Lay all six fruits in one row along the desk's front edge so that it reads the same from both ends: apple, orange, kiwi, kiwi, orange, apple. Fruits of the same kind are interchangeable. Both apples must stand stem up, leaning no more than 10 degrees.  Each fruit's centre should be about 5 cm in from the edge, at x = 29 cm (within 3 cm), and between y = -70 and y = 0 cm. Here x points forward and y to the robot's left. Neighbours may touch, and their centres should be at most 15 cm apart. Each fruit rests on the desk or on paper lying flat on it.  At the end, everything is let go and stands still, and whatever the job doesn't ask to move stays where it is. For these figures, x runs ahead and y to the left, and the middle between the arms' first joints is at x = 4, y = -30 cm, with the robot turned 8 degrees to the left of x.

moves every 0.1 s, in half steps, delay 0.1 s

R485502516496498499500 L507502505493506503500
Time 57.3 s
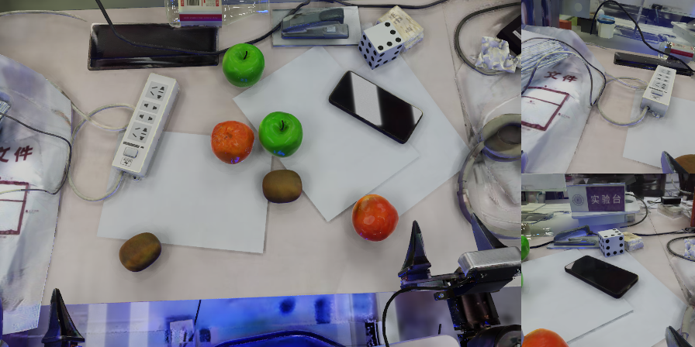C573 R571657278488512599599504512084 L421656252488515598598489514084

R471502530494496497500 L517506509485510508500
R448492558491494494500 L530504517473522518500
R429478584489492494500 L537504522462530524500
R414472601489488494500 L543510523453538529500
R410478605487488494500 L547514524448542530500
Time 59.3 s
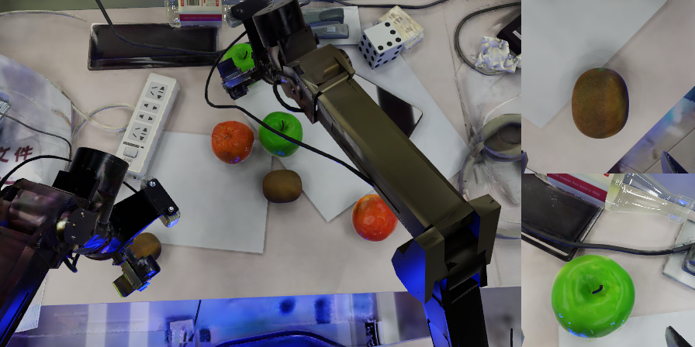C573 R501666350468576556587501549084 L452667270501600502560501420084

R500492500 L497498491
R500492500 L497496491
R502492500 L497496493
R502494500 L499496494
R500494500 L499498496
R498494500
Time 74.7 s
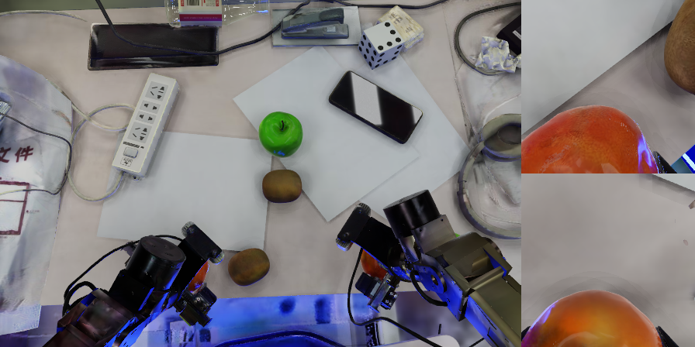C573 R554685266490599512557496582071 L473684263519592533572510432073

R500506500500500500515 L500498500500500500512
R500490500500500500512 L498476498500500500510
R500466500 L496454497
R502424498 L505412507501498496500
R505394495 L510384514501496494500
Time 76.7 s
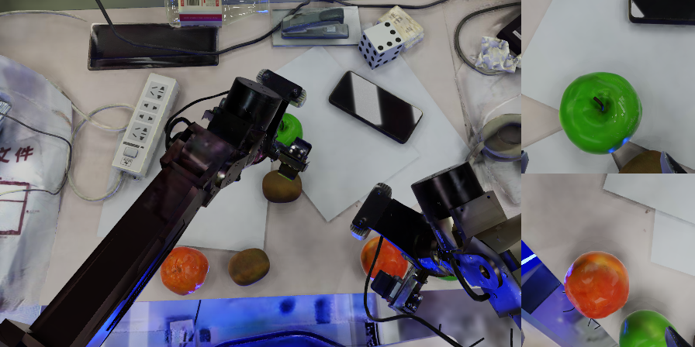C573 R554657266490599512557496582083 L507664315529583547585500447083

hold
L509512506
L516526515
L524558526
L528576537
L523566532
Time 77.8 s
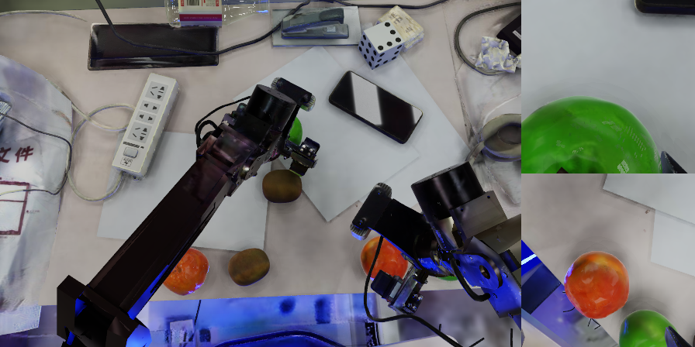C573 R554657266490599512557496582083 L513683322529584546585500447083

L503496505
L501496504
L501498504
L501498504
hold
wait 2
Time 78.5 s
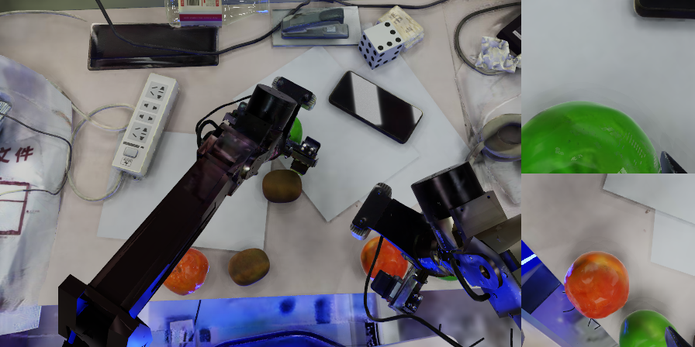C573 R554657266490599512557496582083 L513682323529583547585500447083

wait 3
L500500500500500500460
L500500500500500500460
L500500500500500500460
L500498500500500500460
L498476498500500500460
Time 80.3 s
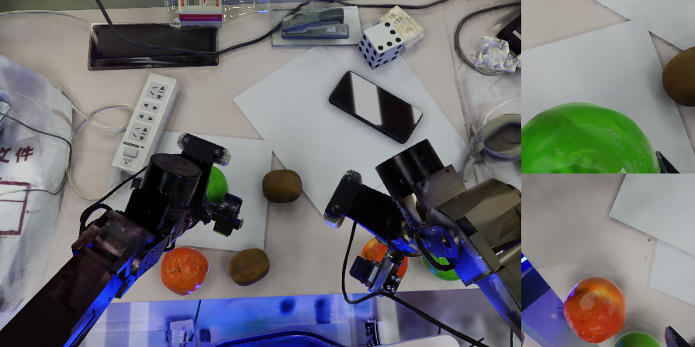C573 R541659276492599508543497590083 L476667289521583551593499462076

R387518595498450488500 L391494411504484501490
R397518586496452487500 L391504409502484500490
R408518576494454487500 L394514407500486500490
R439512553496466489500 L410544420500488500490
R462510532497476491500 L426570431500490502490
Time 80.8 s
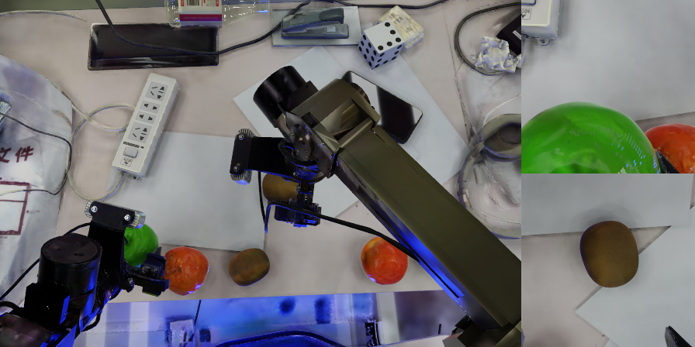C573 R515663297496600503509498600083 L450669267514582555597499477076

R488504512497488493500 L461574463
R499504504499494496500 L491560492
R506502499 L503538507
R504502501 L501526504502500500490
R504502501 L502512502
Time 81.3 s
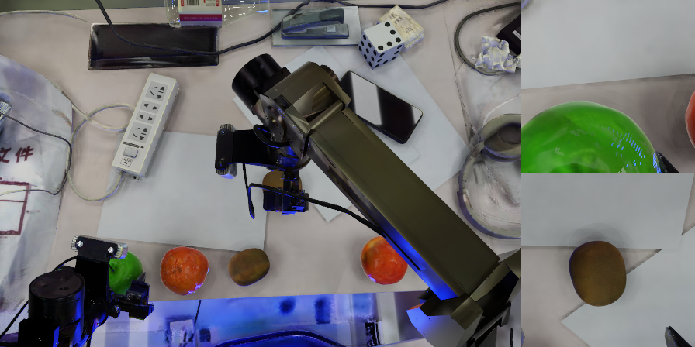C573 R513663298498600501505499600083 L445683263512582555598500479075

R504502501 L500506500
R504502501 L500504498
L498506498
L498504498
L499504496
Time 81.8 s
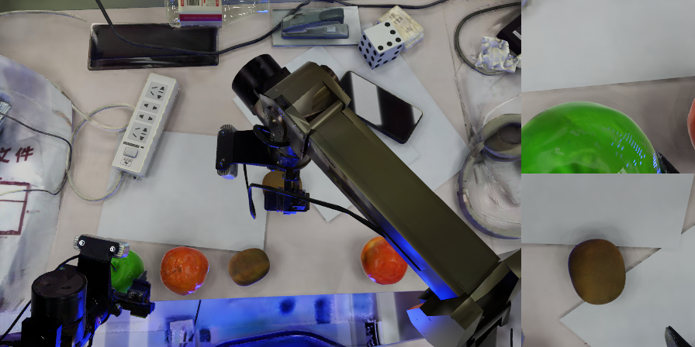C573 R514663298499600502504498600083 L446683263512582556598500479075

L499504496
L499504496
L501504496
L501504496
L500504498
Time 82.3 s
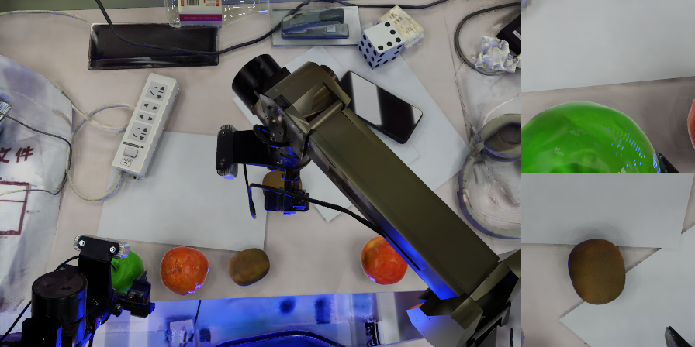C573 R514663298499600502504498600083 L446683263512582556598500479075

L498504498
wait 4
R498518502500500500493 L500502498500500500514
R496538501500500500493 L500502498500500500509
R491572505 L499486496498500500507
R487596508 L500460502
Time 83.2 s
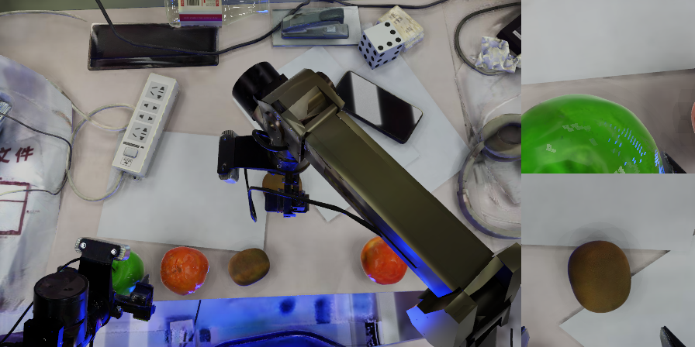C573 R514672297500600499504501600077 L445684261512584553598500479083

R486582510 L500422498
R488562510506502503500 L499400492
R490536509 L498396488
R493524507 L497406483
R495510505 L498432486
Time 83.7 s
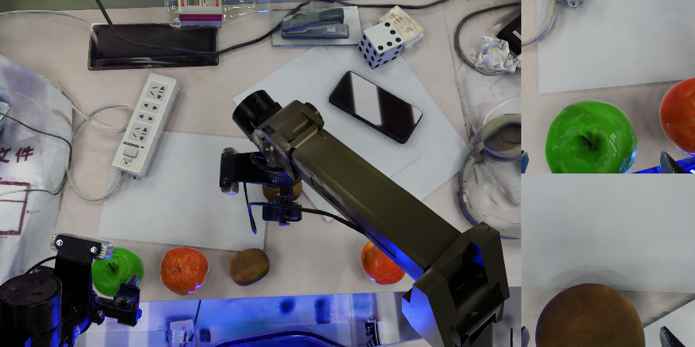C573 R513686298500600501504499600077 L445663260512583555598500479083

R495504503 L498454488
R497500504 L499476494
L500486500
L501490504
L503488505
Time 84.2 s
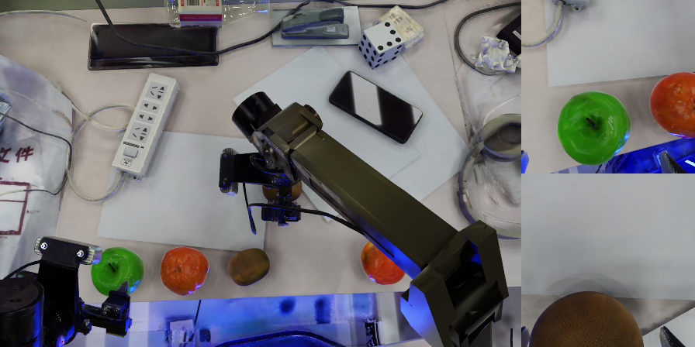C573 R513687298500600501504499600077 L445659258512584554598500478083

L501488504
L501488506
L501492504
L501494504
L501496504
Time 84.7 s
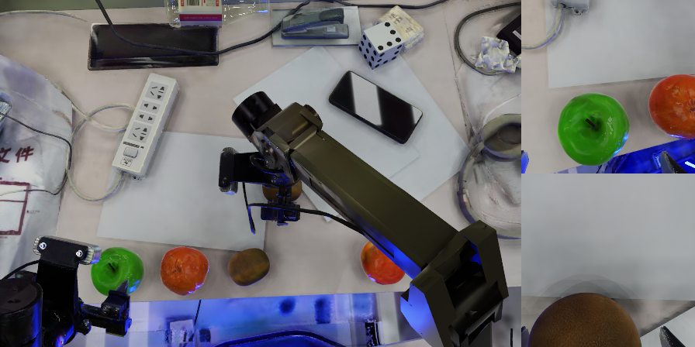C573 R513687298499600502504498600077 L445658258512583554598500479083

L502496502
L500498502
hold
hold
R500500500500500500460
R500498500500500500460
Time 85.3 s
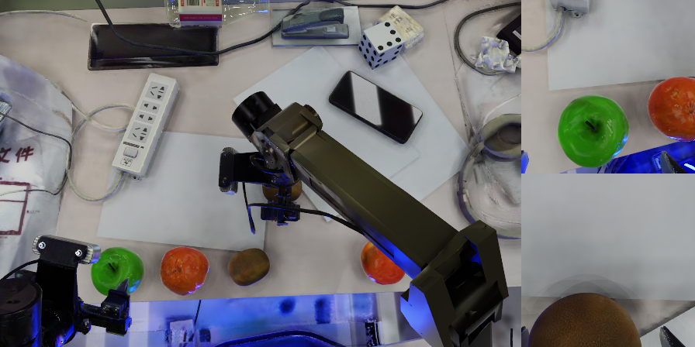C573 R513687298499600502504498600063 L445657259513583555598499479083

R500498500500500500460
R500498500500500500460
R500476498500500500460
R500456498500498500460
R519434457500494500490
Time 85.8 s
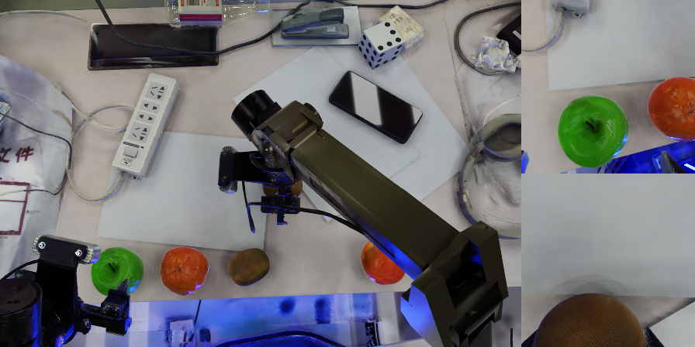C573 R513684299500600501504499600056 L445657259513583555598499479083

R536420417500490500490
R550440385500488502490
R556476367500486502490
R553526377500488500490
R542552395502488502490
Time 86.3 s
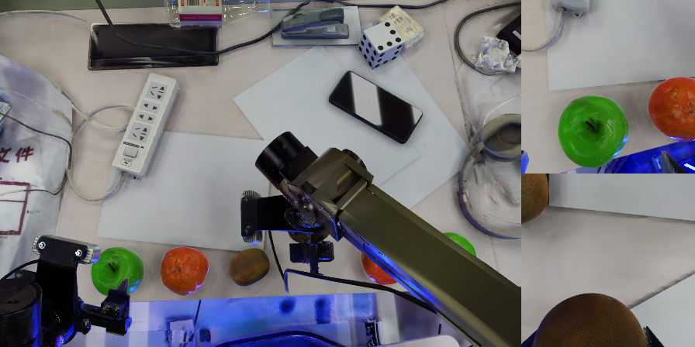C573 R525675272500600501495499600056 L445657259513583555598499479083

R519564444502492502490
R503560484503496505490
R493544505503500505490
R495532503
R497516504
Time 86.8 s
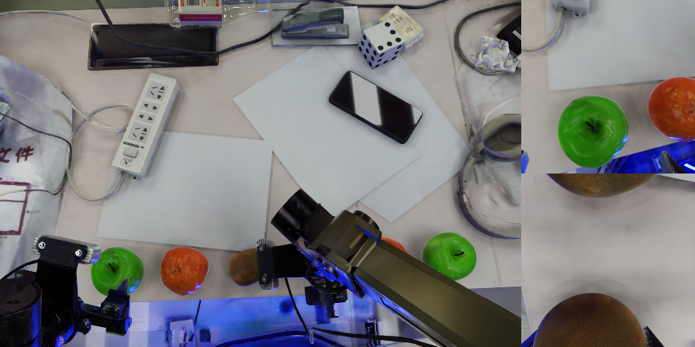C573 R527687265499600502492498600056 L445657259513583555598499479083

R500508500
R500506500
R500506502
R500506502
R500506500
R500506500
R500506500
R500506500502498500529
R500504502502500500529
R500484500500500500523
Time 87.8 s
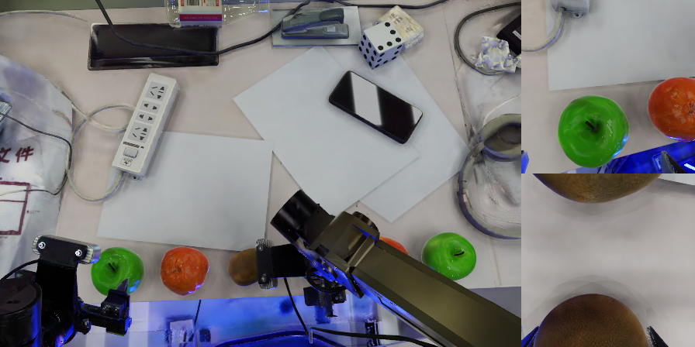C573 R527688265499600502492498600079 L445657259513583555598499479083

R500460500500498500506
R502418498
R505384495
R510376489
R515386484
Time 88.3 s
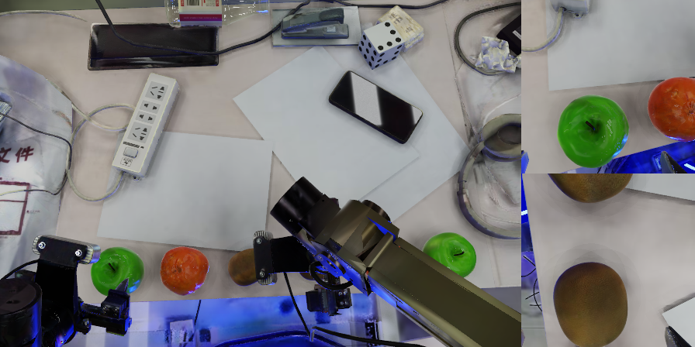C573 R526669266497600504492496600083 L445657259513583555598499479083

R520420479
R520448477
R515474484
R507486493
R505494497
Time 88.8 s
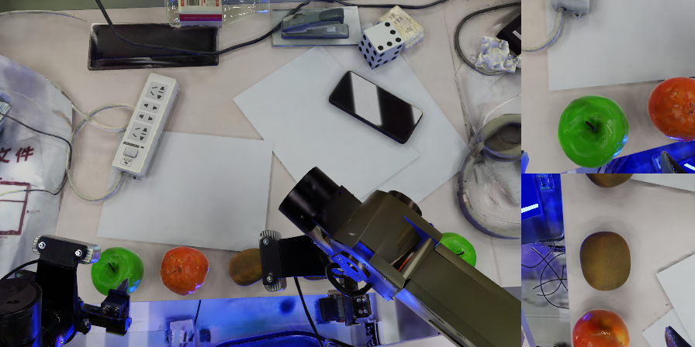C573 R529658263499600502491498600083 L445657259513583555598499479083

R503494496
R503494496
R502496498
hold
hold
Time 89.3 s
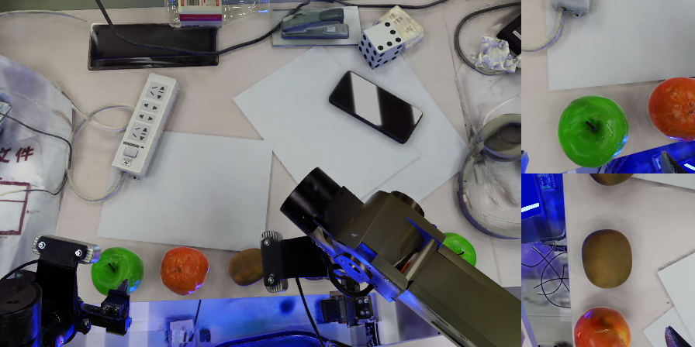C573 R529657263499600502491498600083 L445657259513583555598499479083

hold
hold
hold
hold
hold
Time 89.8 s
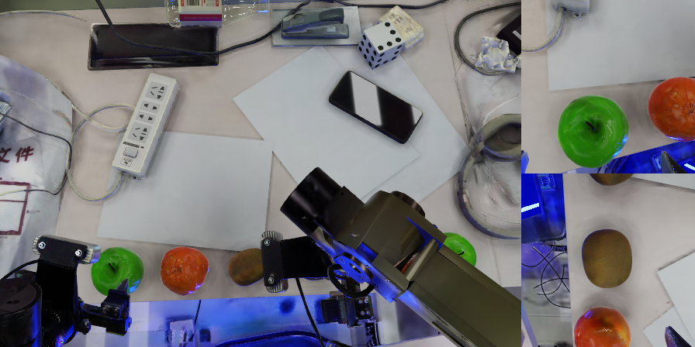C573 R529657263499600502491498600083 L445657259513583555598499479083

hold
hold
hold
hold
hold
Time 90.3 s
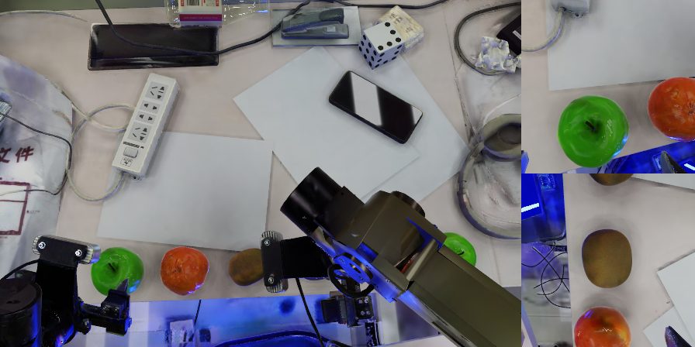C573 R529657263499600502491498600083 L445657259513583555598499479083

hold
hold
hold
hold
hold
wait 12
done
